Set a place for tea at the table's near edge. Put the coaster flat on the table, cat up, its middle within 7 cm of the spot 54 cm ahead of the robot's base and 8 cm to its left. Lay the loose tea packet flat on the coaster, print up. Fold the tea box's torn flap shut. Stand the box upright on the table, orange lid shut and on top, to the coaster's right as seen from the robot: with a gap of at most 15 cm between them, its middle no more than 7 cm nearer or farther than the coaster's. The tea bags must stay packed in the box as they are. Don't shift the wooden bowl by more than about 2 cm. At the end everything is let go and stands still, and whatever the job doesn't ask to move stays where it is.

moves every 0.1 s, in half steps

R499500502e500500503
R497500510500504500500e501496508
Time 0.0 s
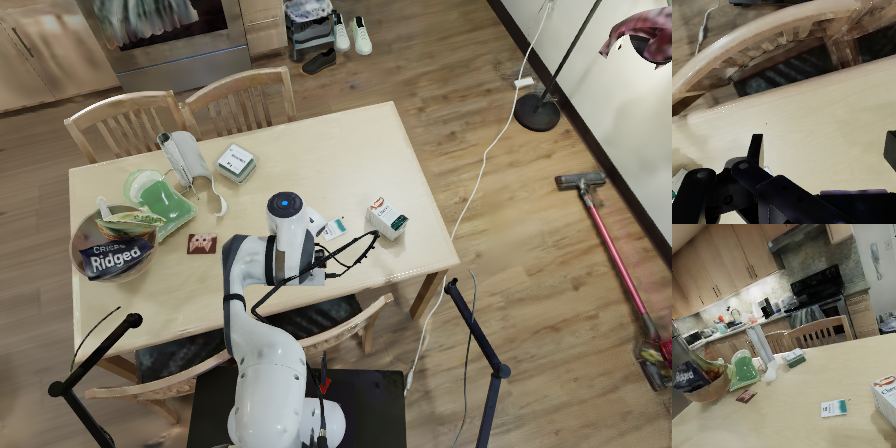C563 R479798367500600499400500499088e477716249

R493500520501508498500e502492523
R487502536500514497500e503488537
R480502554500520497500e504482556
R474502573501524496500e503478576
R469504589500528494500e503476595
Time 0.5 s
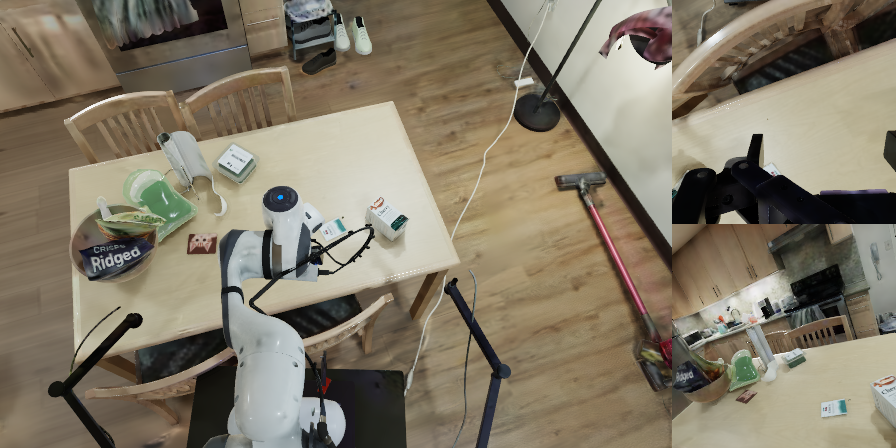C563 R476799373501600499400501509088e477715254

R462510599500532494500e501476609
R456516610499536492500e500478623
R450524620499540492500e495484635
R440534628501542493500e491490645
R432542634501544493500e486498654
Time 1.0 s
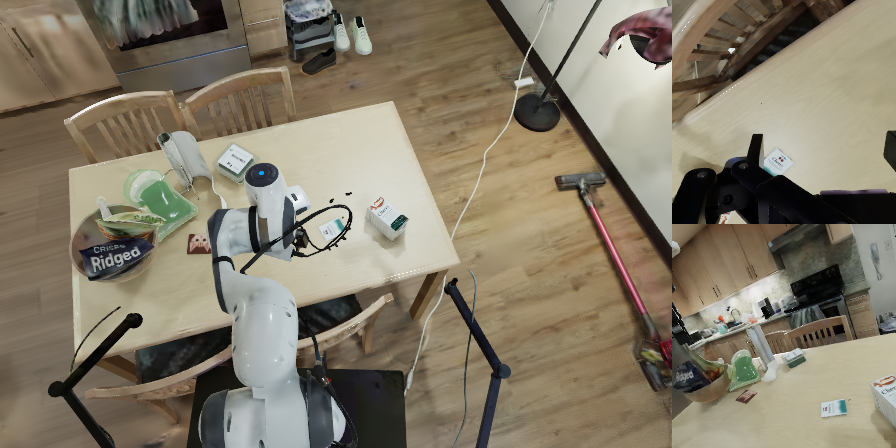C563 R467803390503600500405503532088e477712273

R424554638501546493500e481508660
R413564639502548494500e476518664
R404574639502550494500e469530666
R395586634504552495500e464542664
R388596631504552495500e459554662
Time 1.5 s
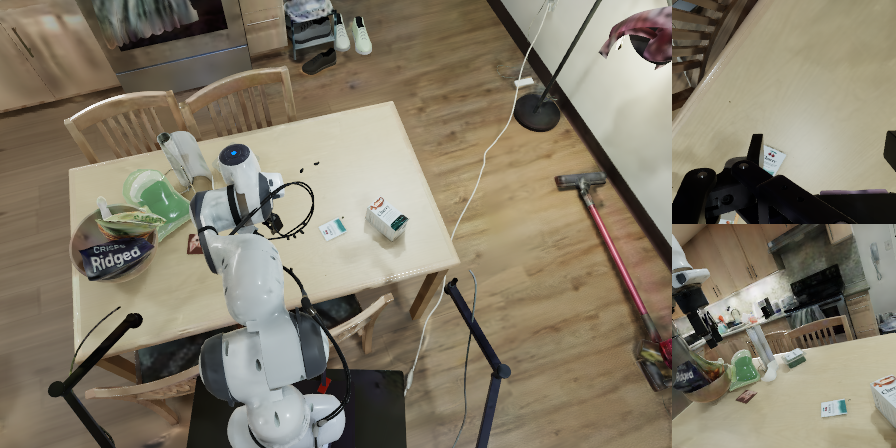C563 R449816411505600500419504559088e472715298

R383608624504552498500e454566658
R378616617504552498500e449578651
R376624607504554498500e446588643
R374630598504554501500e442598635
R373634586504554501500e441604624
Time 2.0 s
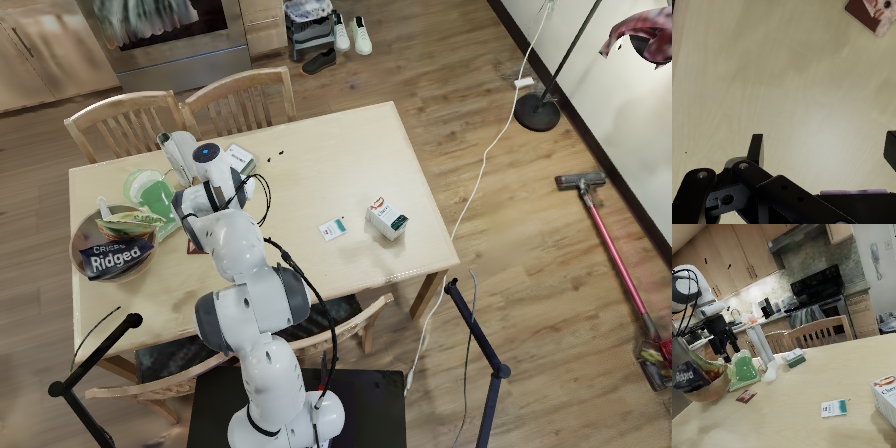C563 R426839427504600500443502582088e463728322

R377638576504552501500e441610612
R380638566504550501500e441614600
R385636554503548503500e443616588
R393632545503546503500e446616575
R399626537503544503500e450612565
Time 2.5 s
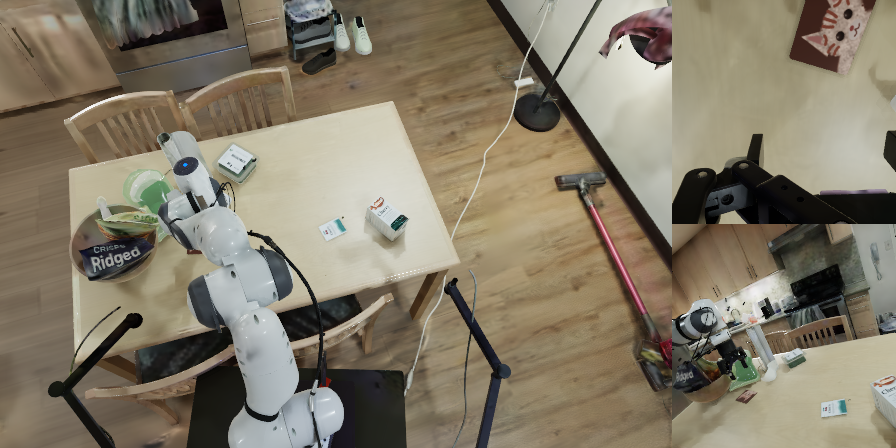C563 R405865432503600499470502595088e454746338

R409618530503542503500e454608553
R418608525503540503500e458602543
R428598520503536503500e463592534
R438584518503530503500e468582528
R449568517504526501500e475570520
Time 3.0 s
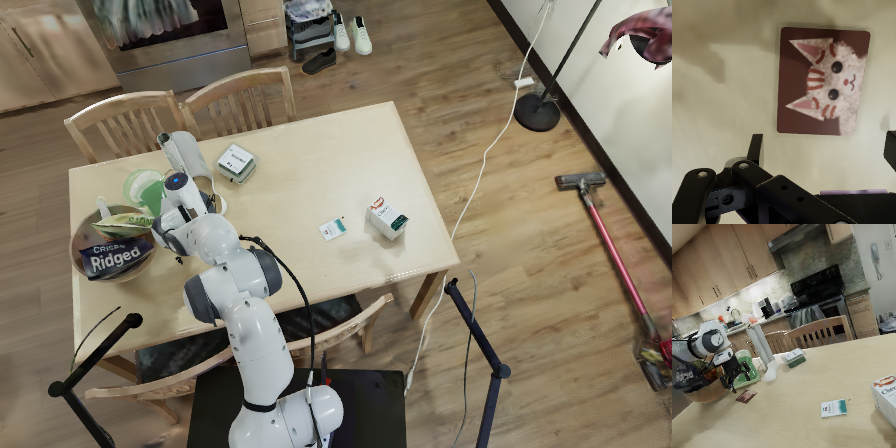C563 R392885432501600498491502600088e447761345

R457552516504520501500e480558514
R464534514504514501500e484542510
R474516515504508501500e489528507
R483504517504506501500
R488496516
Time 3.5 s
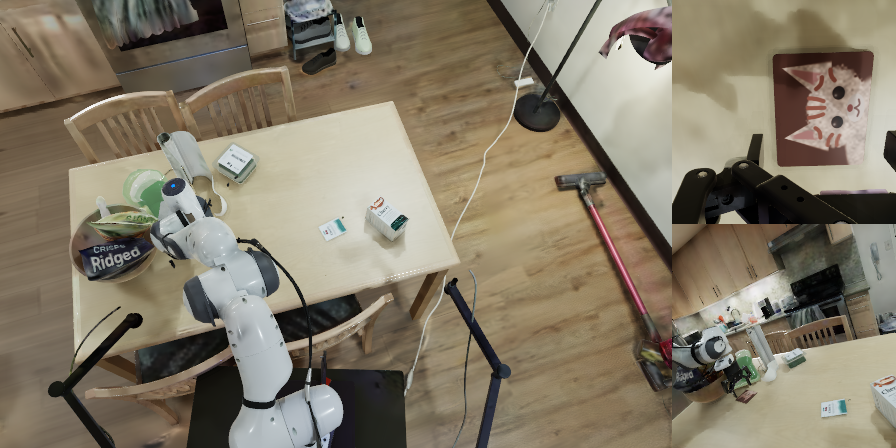C563 R389891433500600498498502600088e445766346

R490496515
R491496513
R491498511
R492498509
R493500508
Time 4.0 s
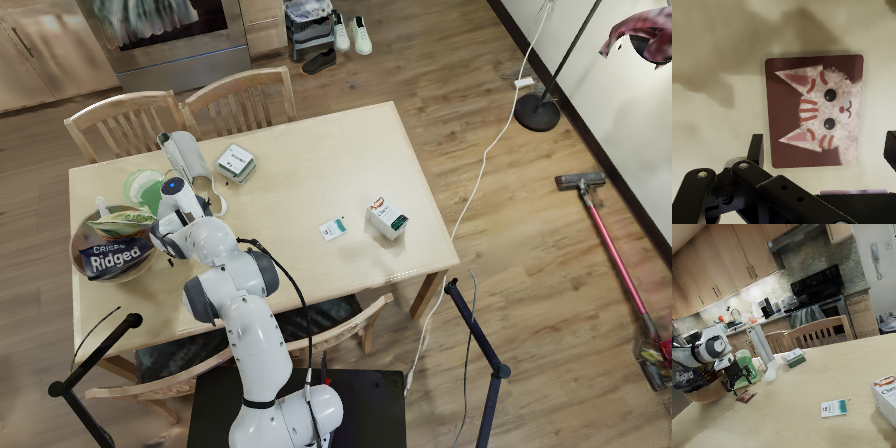C563 R388890434500600500499500600088e445767346

R496502505
hold
hold
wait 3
R498514496500496500500
R494526495
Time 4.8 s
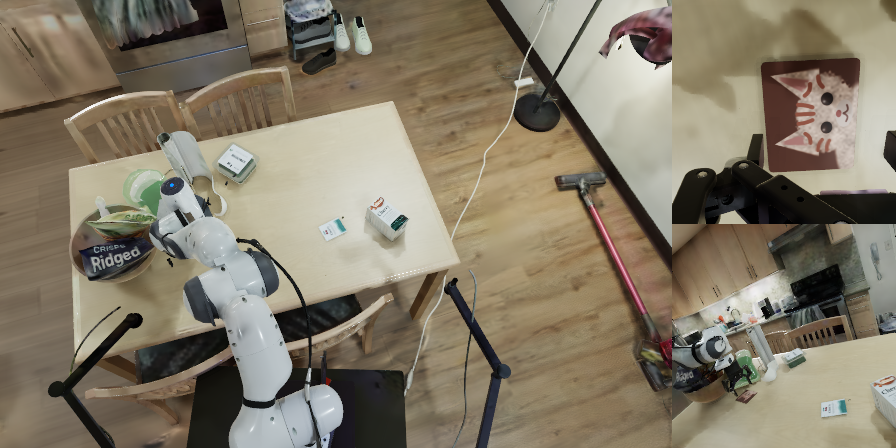C563 R387891434500600500499500600088e444768347

R492532493
R494534495500494500500
R497530497
R497526500
R499522502
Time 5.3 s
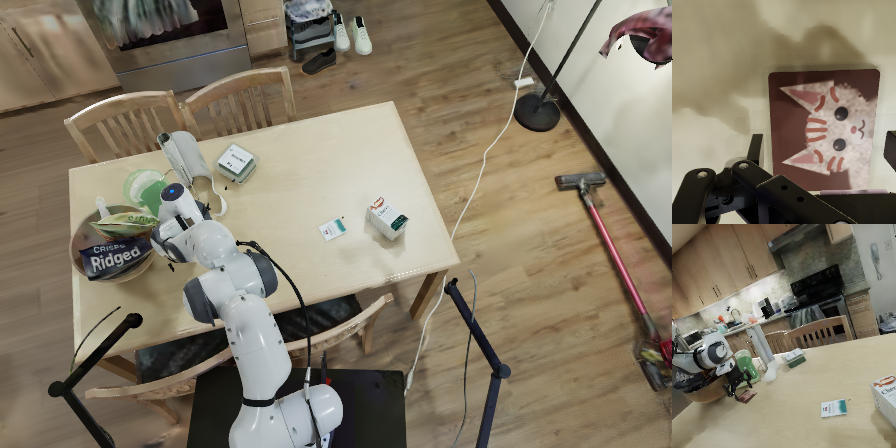C563 R386897433500600500498500600088e443771347

R499520502
R500514503
R500512503
R500510503
R500508503
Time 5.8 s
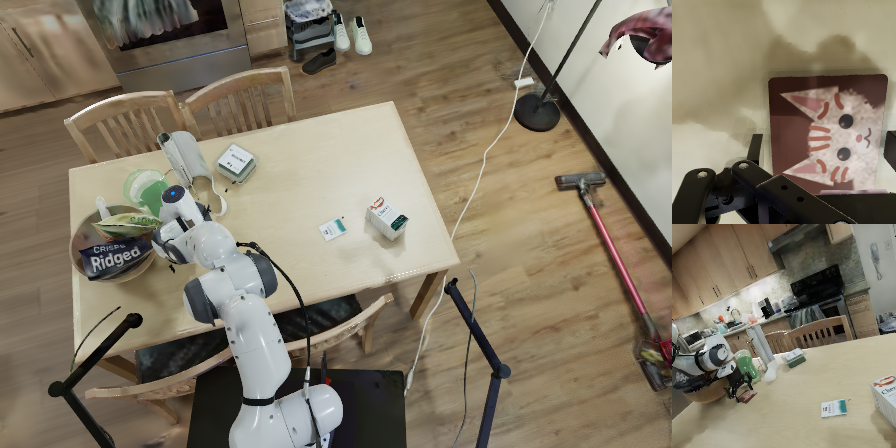C563 R386899433500600500498500600088e443773348

R500508503
R503506503
R503504503
R503502503
R503502503
R504500501
R504500501
R504500501
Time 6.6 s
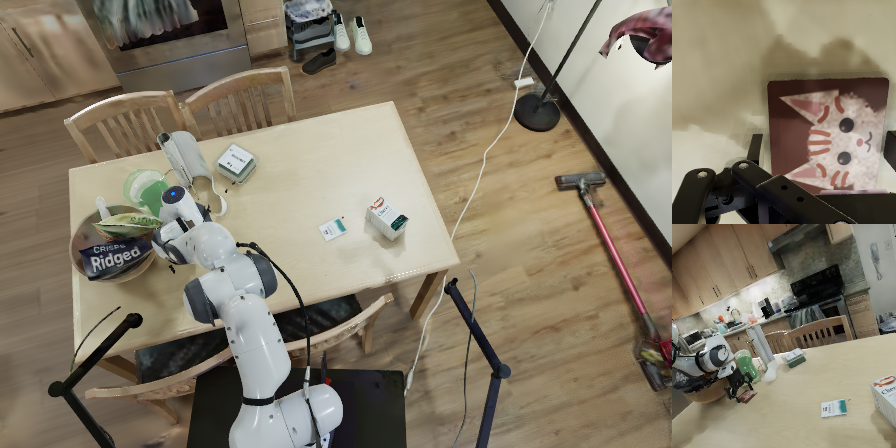C563 R385900433500600500497500600088e443774348

R504500501
R504500501
R504500501
hold
R500500500500500500472
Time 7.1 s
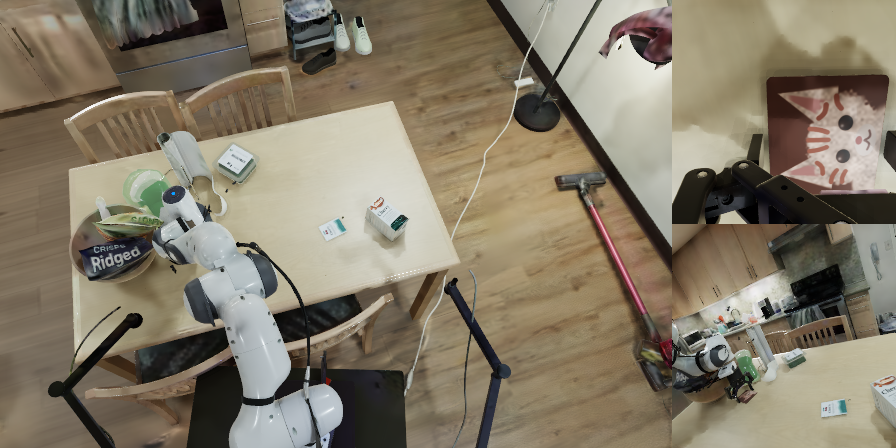C563 R386900433500600500496500600086e443774348

R500500500500500500472
R498500499500500500475
R500502494497500500482
R500502494497500500482
R500502494497500500482
R500502494
R500502494
R500502494
R500502494
R500502494
R500502494
R500502494
R500502494
R500502494
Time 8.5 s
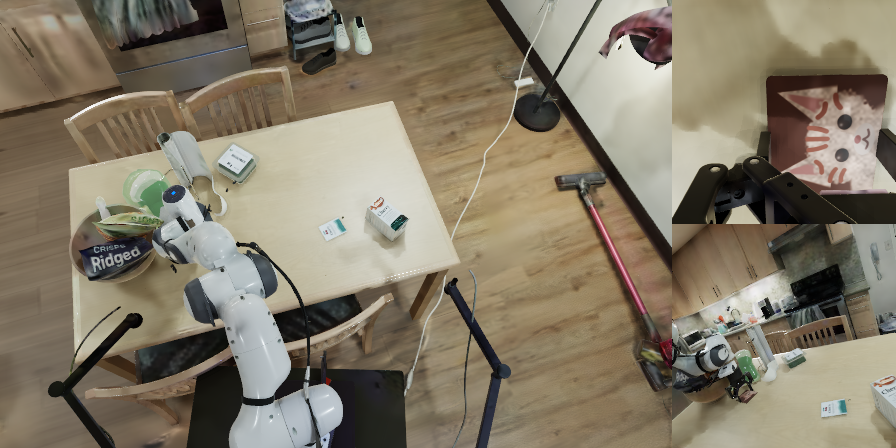C563 R386900434500600500496500600078e443774348

R500502497
hold
hold
R505482497
R512464495500498500490
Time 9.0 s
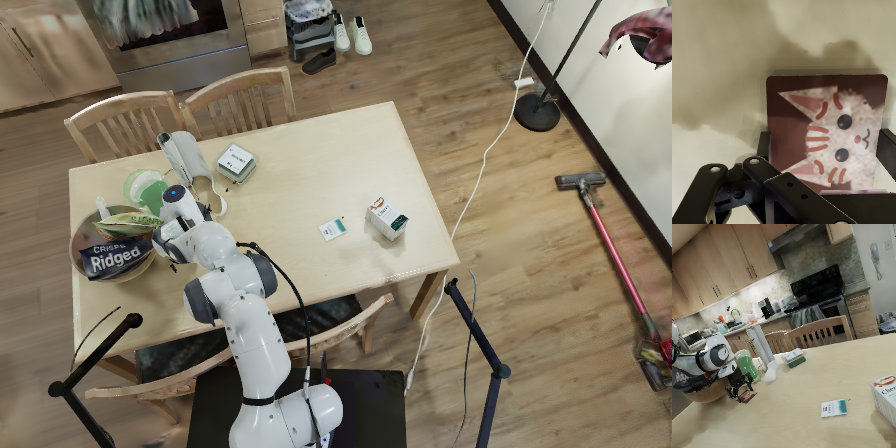C563 R386900433500600500496500600078e443773348

R537450487500494500490
R562438480500490500490
R575430477502490501490
R589434473504488501490
R595442469506486502490
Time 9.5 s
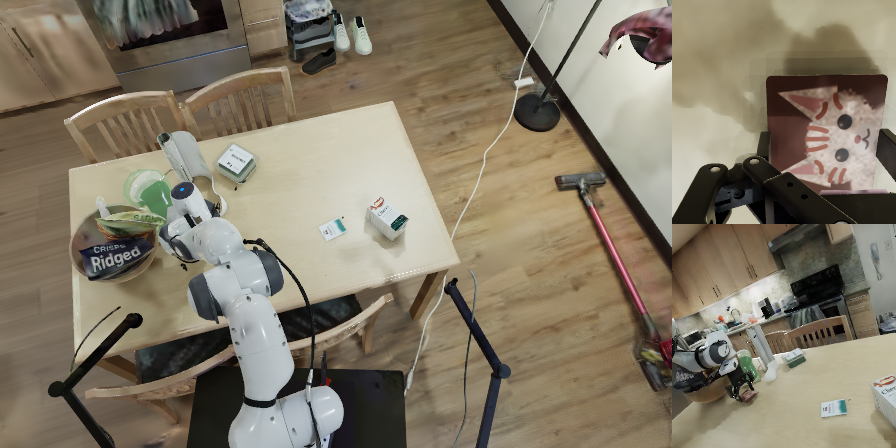C563 R396895431501600497491503600078e448766347

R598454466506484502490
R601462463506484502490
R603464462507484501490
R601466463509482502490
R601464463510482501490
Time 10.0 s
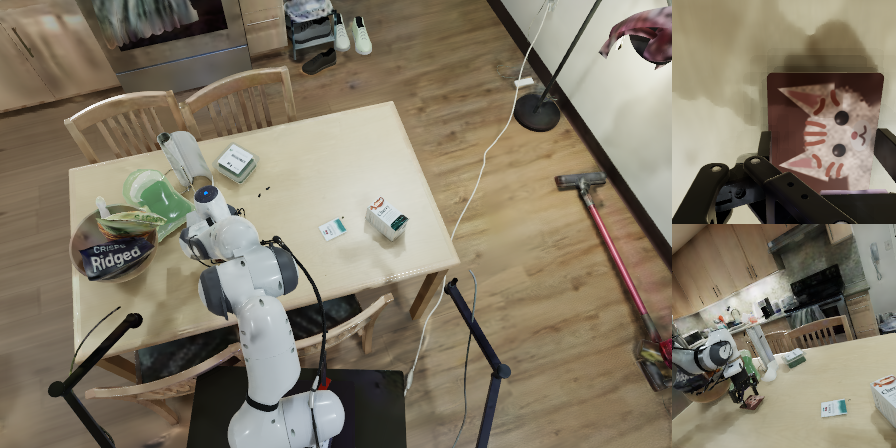C563 R413894426500600496482504598072e457756346

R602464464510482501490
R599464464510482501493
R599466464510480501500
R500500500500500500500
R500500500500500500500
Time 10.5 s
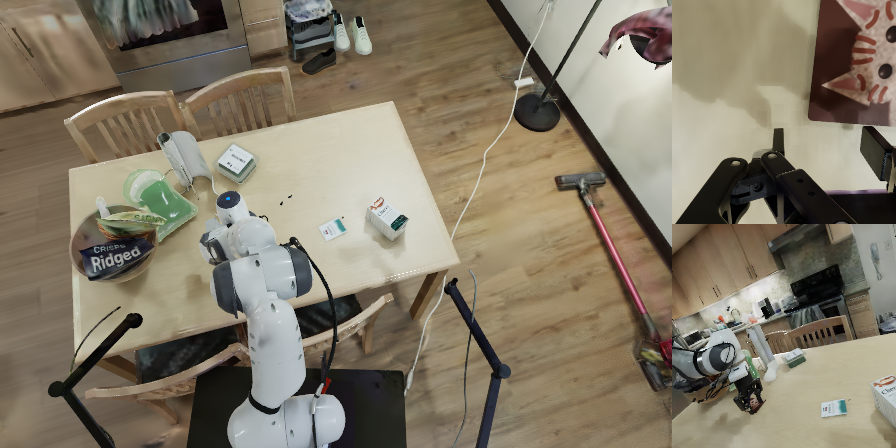C563 R427894421500600495476505597060e464750344

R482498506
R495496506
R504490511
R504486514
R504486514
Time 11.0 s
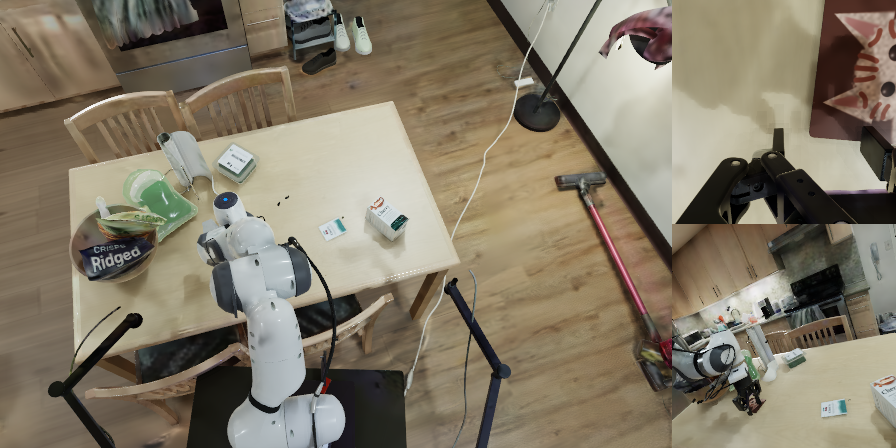C563 R425895421499600494475506597060e464752345

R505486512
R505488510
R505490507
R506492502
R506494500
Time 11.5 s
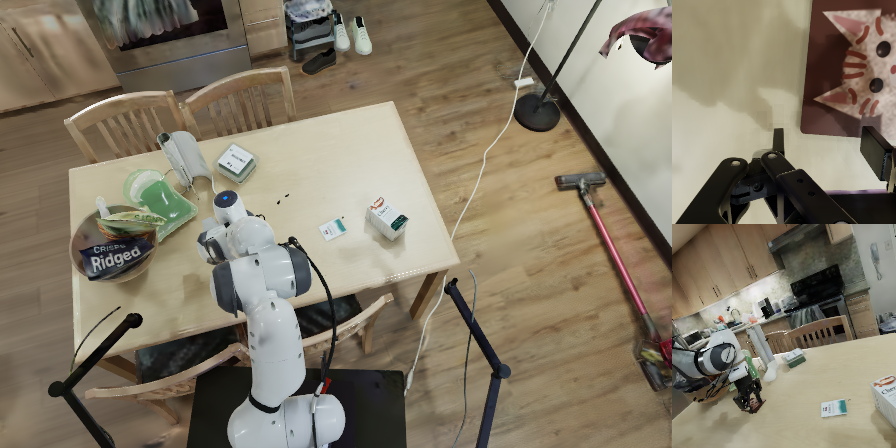C563 R425895422499600495476505597060e464752345

R504494498
R503494497
R503494497
R501496496
R502498494
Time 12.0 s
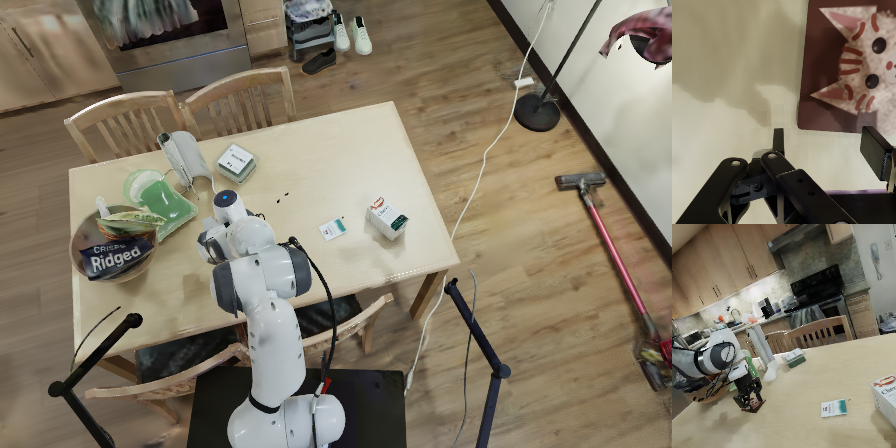C563 R425894423500600496476504597060e464751345

R501500493
R501500496
hold
hold
hold
hold
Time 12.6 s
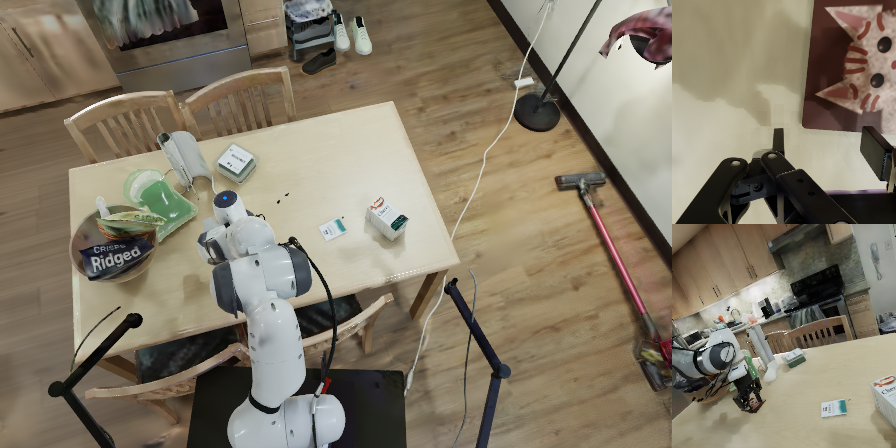C563 R426894422500600495476504597060e464751345

R493482502502500501528
R489464504502502501528
R470460511503506500526
R457464513504508498517
R453476512504510498508
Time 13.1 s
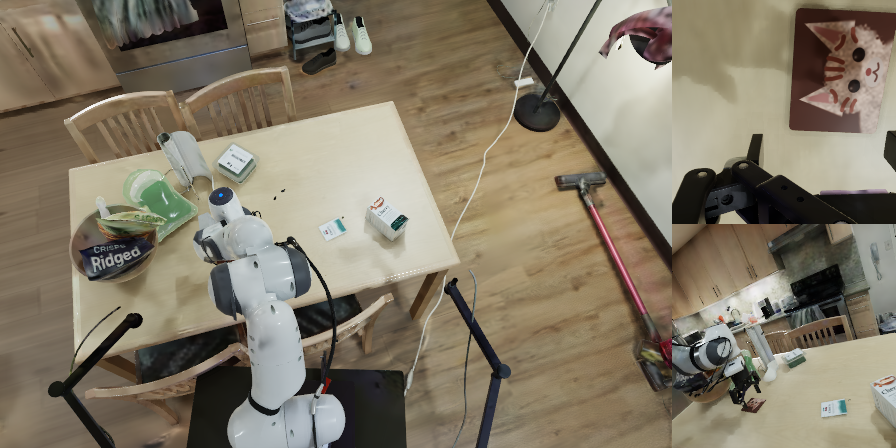C563 R422888424499600498478501598088e463749343

R454486513503510497500
R467494514503506497500
R474500518503506497500
R482506518501506496500
R483510520501504496500
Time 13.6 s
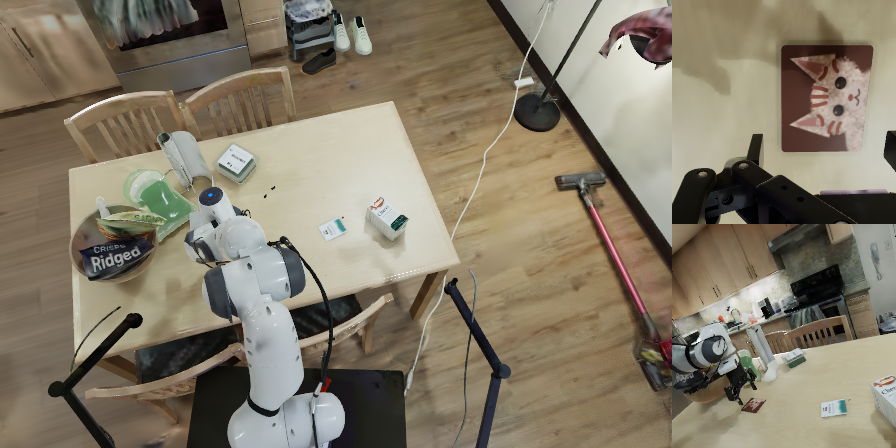C563 R416886424499600500483499598088e460748342

R482512521501504496500
R479516521
R479518521501504496500
R482520521
R489520519
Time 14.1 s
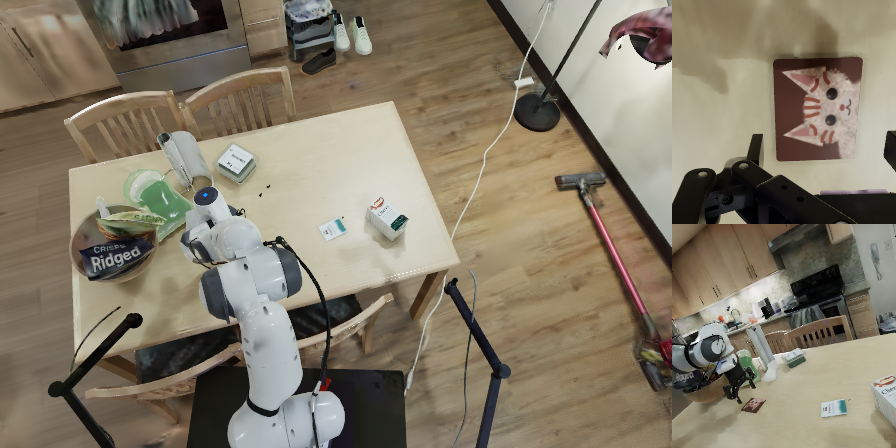C563 R413886425499600502485498599088e459749342

R493520518
R496518517
R496518517
R496518517
R495516515
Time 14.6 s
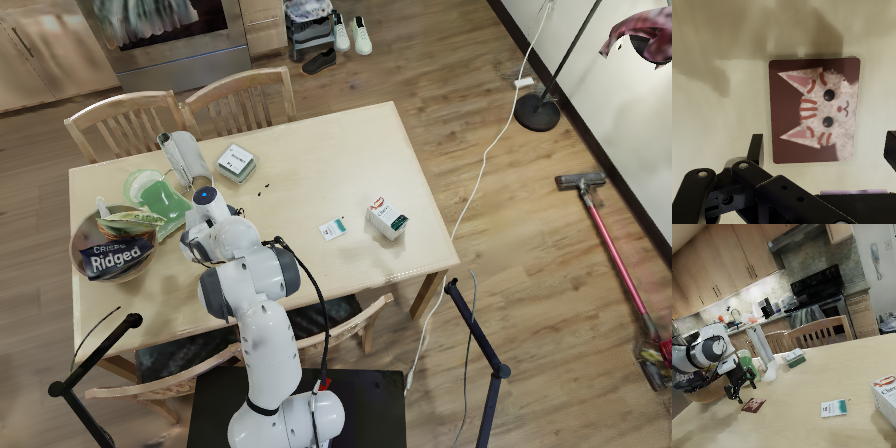C563 R413887426500600501485499599088e458750343

R495512512
R496506507
hold
R502496501
R503494497
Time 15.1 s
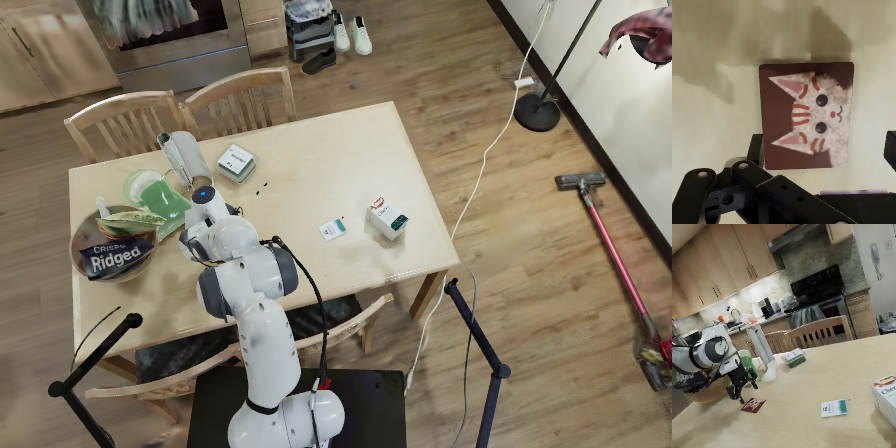C563 R412889428501600501485499599088e457752344

R503496497
R501496496
R501496496
R501496496
R501496496
R501496496
R501496496
R501496496
R501496496
R501496496
R502496494
R502498494
R501498496
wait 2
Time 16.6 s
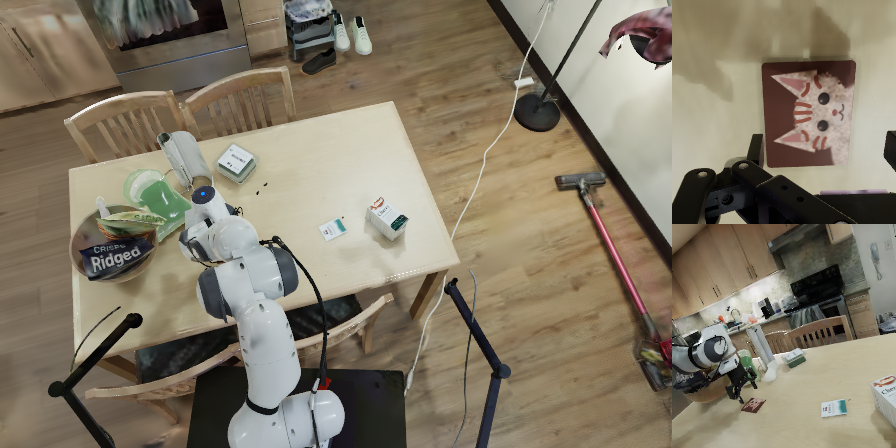C563 R412888427501600501485499599088e457752344

R500520497
R498534496
R497542497
R495546503
R494548510
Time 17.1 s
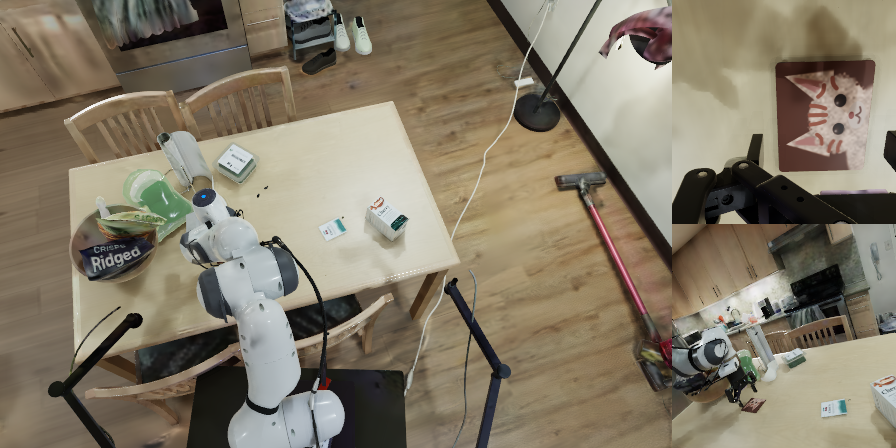C563 R413891424502600499485501599088e457753344

R493546515505500504500
R492544519507500504500
R490542521507500504500
R490540521506500502500
R490536521506500502500
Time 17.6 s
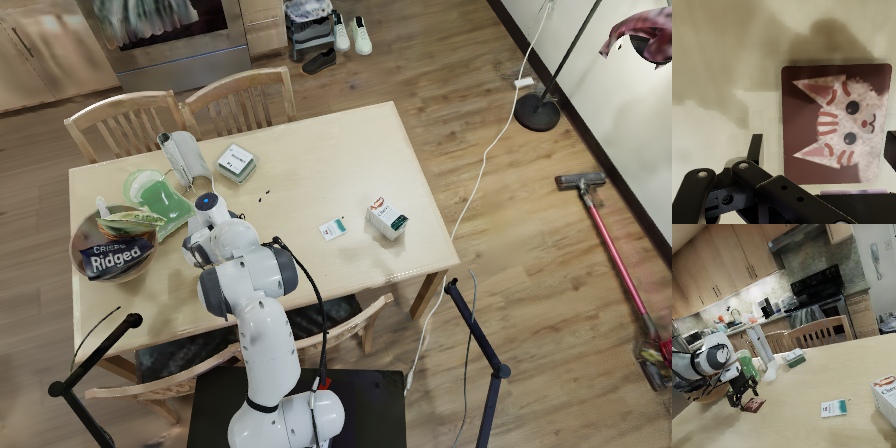C563 R413896423501600499485502599088e456755345

R490534523506500502500
R489530525507500501500
R491528526507500501500
R489524528507500501500
R489522528507498501500
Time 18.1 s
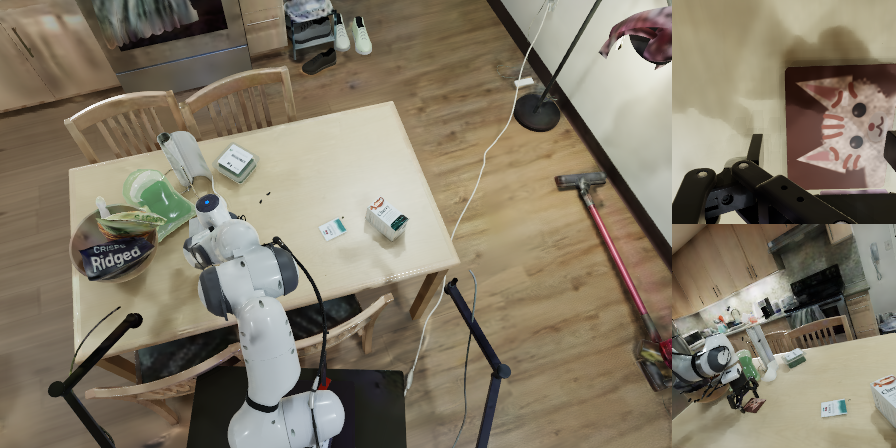C563 R413897423501600498485502599088e456756346

R488522526507498501500
R488522526507498501500
R489520522506500502500
R491516516
R497508510
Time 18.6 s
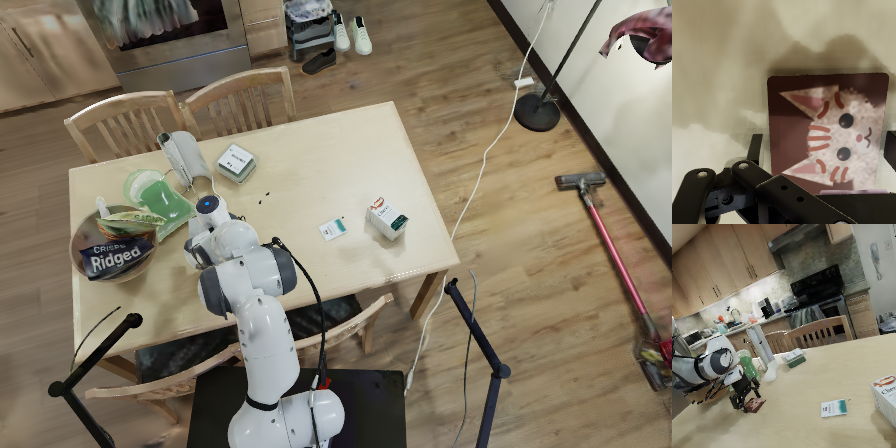C563 R412900426500600501485499599088e455759347

R500500506
R502496501
R501494498
R501494496
R501496496
R501496496
R501496496
R501496496
R501496496
R501496496
R501496496
R501496496
R501496496
R502496494
R502496494
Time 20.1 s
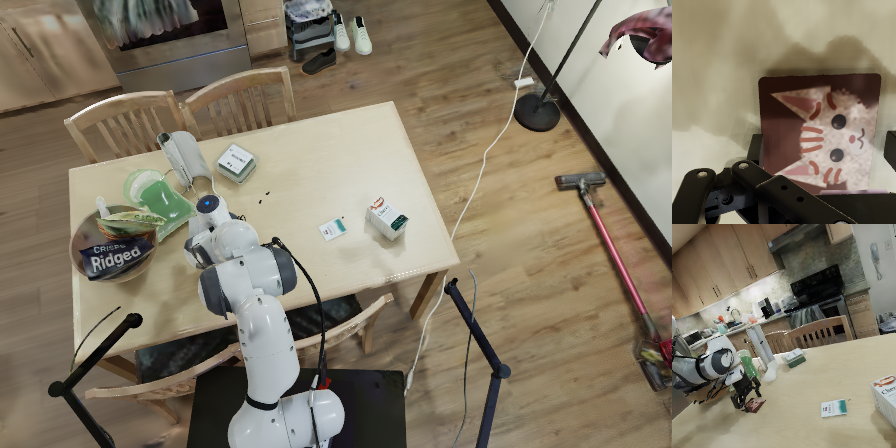C563 R412900427500600502485498599088e455759347

R502498494
R501498496
hold
hold
R500500500500500500472
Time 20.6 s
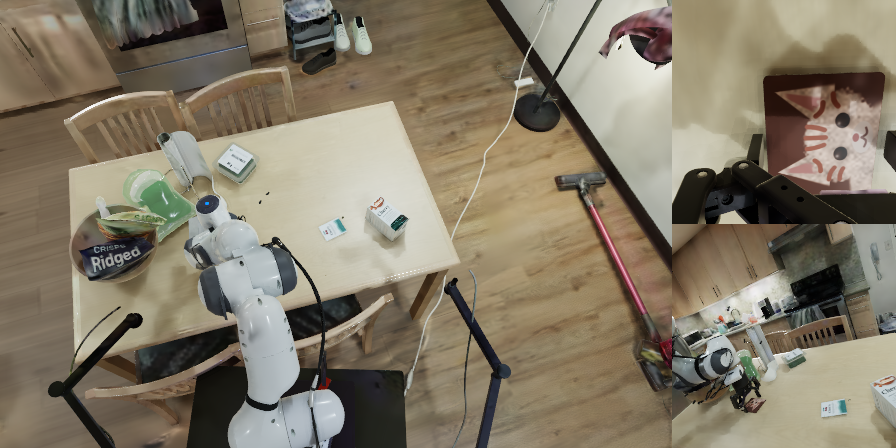C563 R412900426500600502485499599086e455759347

R500500500500500500472
R500500500500500500474
R500502500500500500482
R500502500500500500482
R499502502500500500482
hold
R507480498
R515458495500496500490
R541448485500492500490
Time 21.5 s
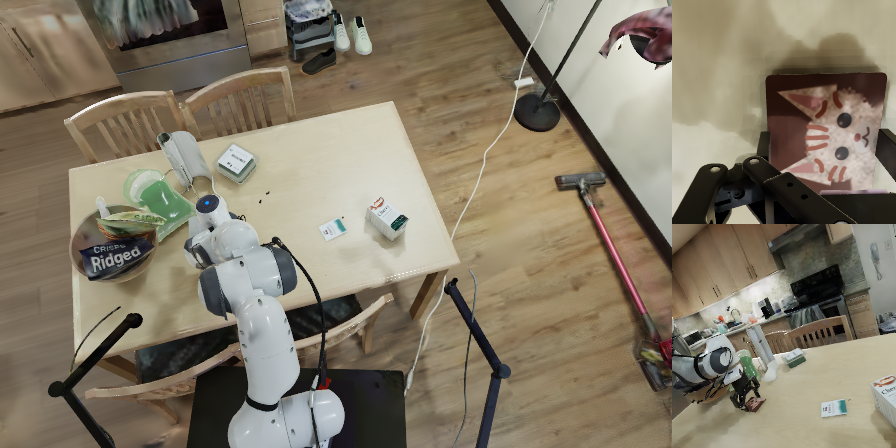C563 R413898426500600502485498599078e456757346

R566444478498488499490
R584446469498484499490
R594460464497480500490
R595472460499480502490
R592482460500478503490
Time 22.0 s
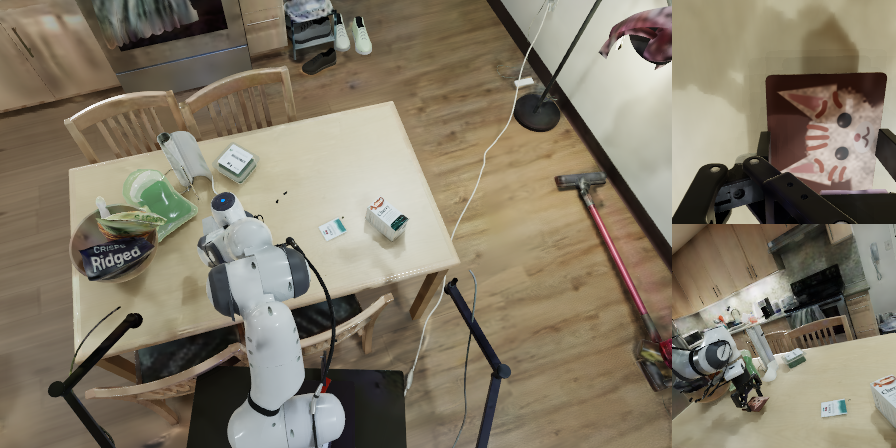C563 R429891422502600501478500598078e464748342

R567488468502482504490
R566492469502482504490
R567494471503480503490
R577494471502478501490
R562494477502482501490
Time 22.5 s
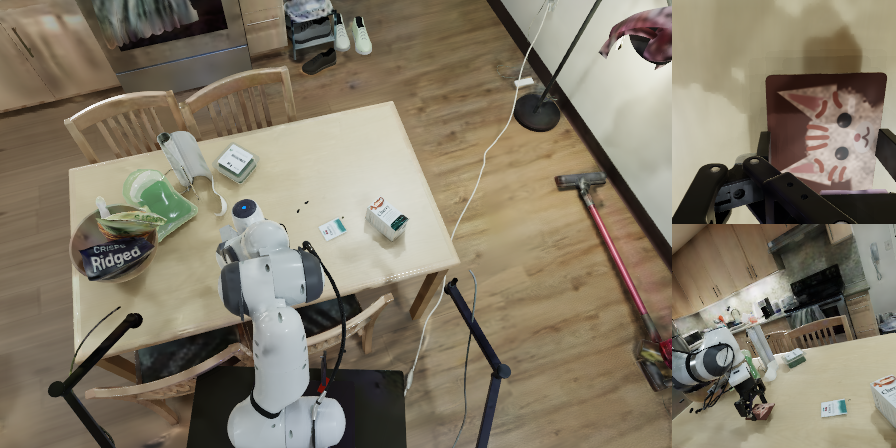C563 R443891416502600500469500595078e471743340

R561502481503482503490
R554508483503484503490
R551514483503484503490
R549514486503484503490
R539510491503486503490
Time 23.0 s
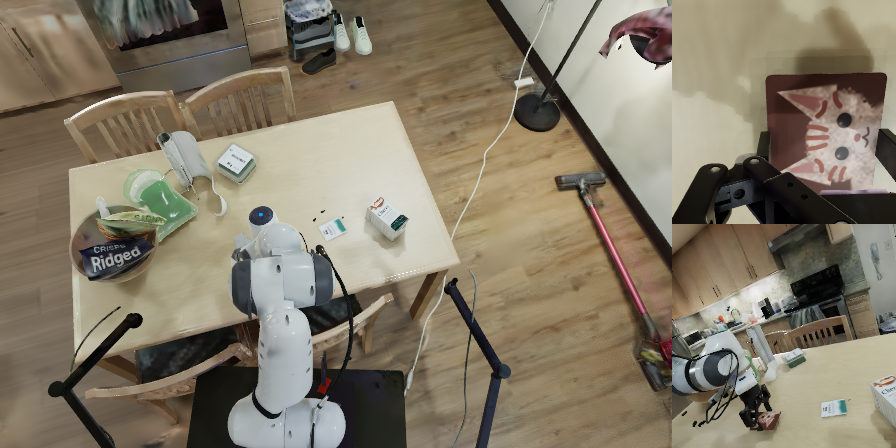C563 R454893412501600500463500593078e476741339

R525514498503488503490
R516516503503490503490
R509518505503492503490
R506522508503494503490
R508526509504494501490
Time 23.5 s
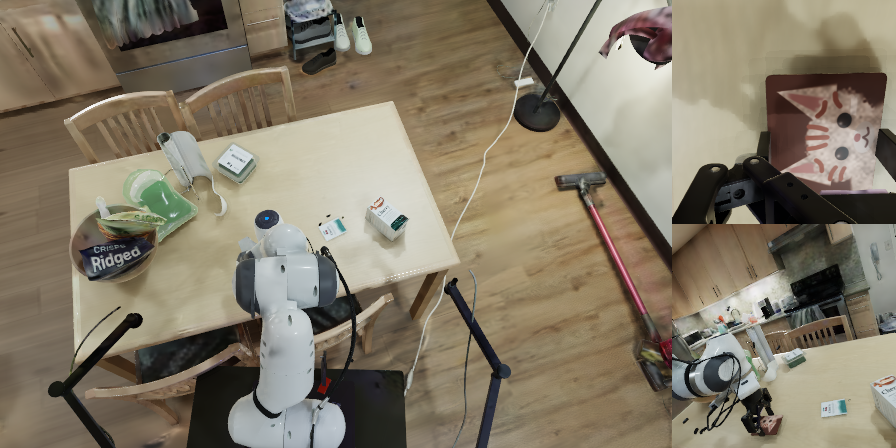C563 R457895410501600500461500592078e478742339

R508528512504494501490
R508530512503494500490
R505526512502494501490
R503520515503494503490
R501516517504494501490
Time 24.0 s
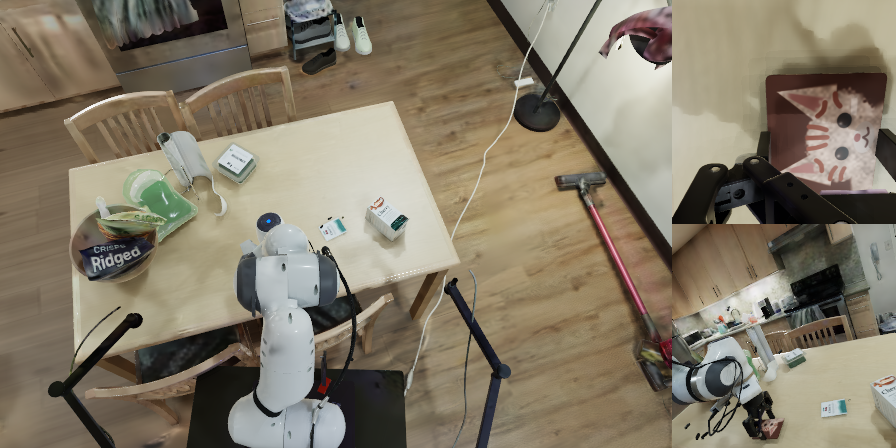C563 R458897410501600500460500592078e478743340

R502512520504494501490
R503512518504494501490
R501512517503494500490
R503512515
R501510514
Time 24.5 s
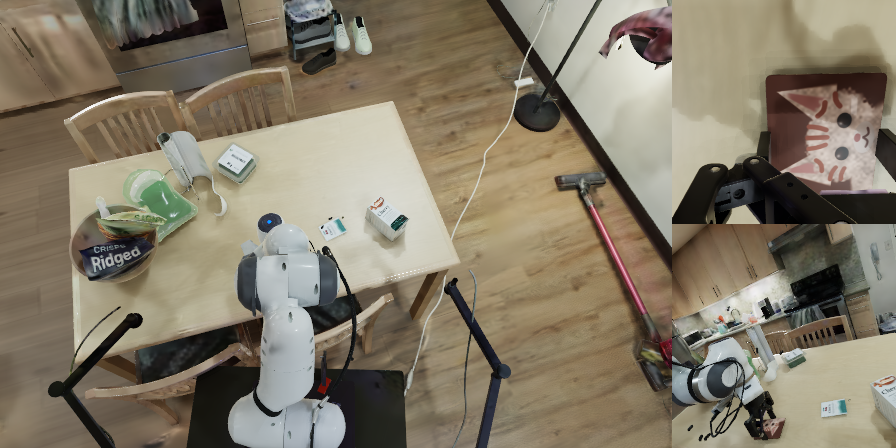C563 R458898411501600501458499591078e478744341

R498506511502498501514
R499502507500500500510
R497500503500500500510
hold
hold
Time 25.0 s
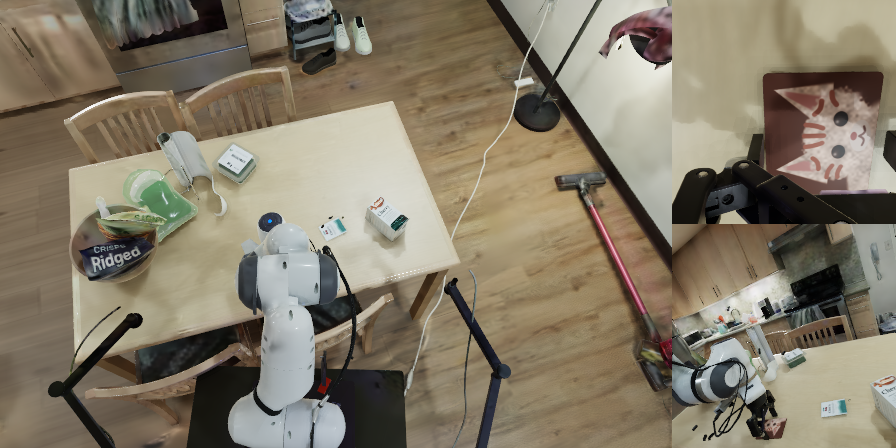C563 R458899412501600502458499591087e478745342

R500498497
R500498497
R501498496
R501498496
R501498496
R501498496
R501498496
R501498496
R501498496
R501498496
R501498496
R501498496
R501498496
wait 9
R505480504
R509460508
R529450525
R544444538
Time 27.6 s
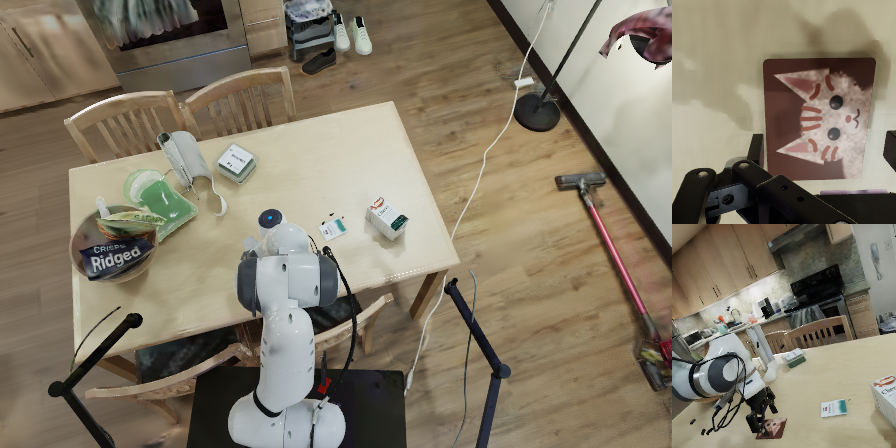C563 R461894414502600502458499591087e479742340

R549452542
R555468553499496504500
R556484561499496504500
R556496567499496504500
R557504572498496506500
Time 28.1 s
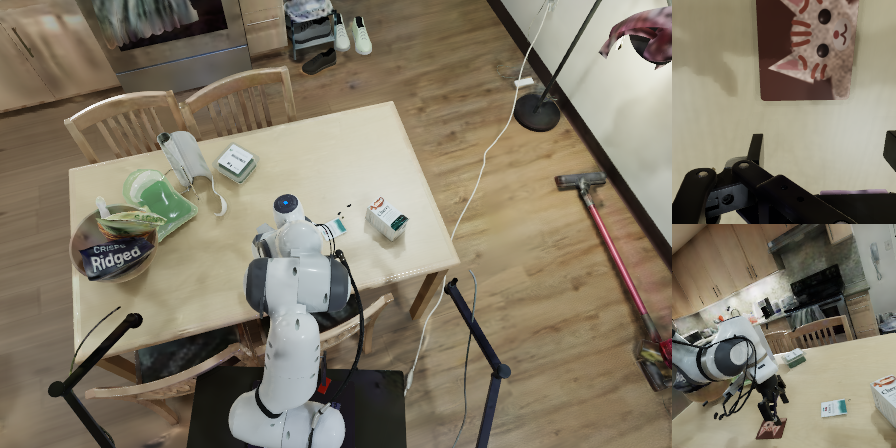C563 R474886422504600502457500591087e484740338

R557512578499496507500
R556520579499496507500
R556524582499496507500
R557526584499496507500
R556526585499496507500
